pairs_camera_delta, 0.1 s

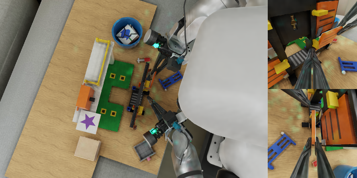R 63 -51 884, -48 70 53, -88 -36 -31, 6. L 50 32 883, -58 -78 23, 81 -57 11, 0. Camera 955, 0 -18 -98

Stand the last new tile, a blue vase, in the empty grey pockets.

R: position x=-4 y=-2 z=+2 rotation rx=+0.6 ry=-1.0 rz=-3.9 grip=-6 | L: position x=+0 y=+0 z=+0 rotation rx=-0.1 ry=+0.0 rz=-0.1
